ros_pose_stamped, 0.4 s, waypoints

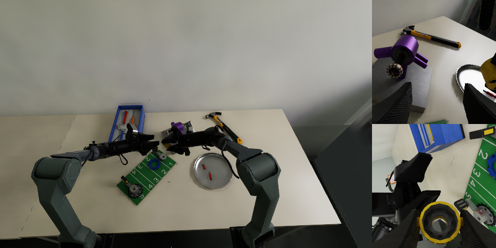R 355 16 200, 17 88 -45, -30 -39 -87, 41. L 397 79 178, 40 -86 -31, -83 -49 27, 52. Camera -111 -55 895, 64 -2 -77, -4 -100 0
right_pose: {position: {x: 0.3547, y: 0.0156, z: 0.2002}, orientation: {x: -0.834, y: 0.175, z: 0.008, w: 0.524}}
right_gripper: {position: 0.0413}
left_pose: {position: {x: 0.3969, y: 0.0785, z: 0.1781}, orientation: {x: 0.737, y: -0.331, z: 0.447, w: 0.384}}
left_gripper: {position: 0.0518}

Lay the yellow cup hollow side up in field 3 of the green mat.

right_pose: {position: {x: 0.2916, y: 0.0065, z: 0.1452}, orientation: {x: -0.911, y: 0.080, z: -0.155, w: 0.373}}
right_gripper: {position: 0.0000}
left_pose: {position: {x: 0.4711, y: 0.0702, z: 0.1263}, orientation: {x: 0.713, y: -0.423, z: 0.478, w: 0.291}}
left_gripper: {position: 0.0522}
